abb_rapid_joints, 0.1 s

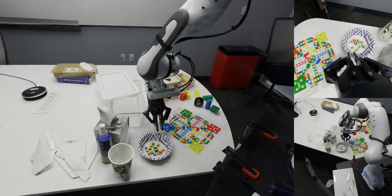R joints -4 53 9 -102 8 128 20, 496 90 67, -45 21 -87, 42 91 0, 18. Camera 167 515 590, 58 -59 -56, -70 -72 4
MoveAbsJ [-4.0,53.2,8.6,-101.8,8.1,127.8,20.3], vmax, fine, tool0;
g_MoveTo 18.5;

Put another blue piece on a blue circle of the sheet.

MoveAbsJ [-3.6,45.8,13.1,-120.0,21.5,146.3,30.9], vmax, fine, tool0;
g_MoveTo 18.9;
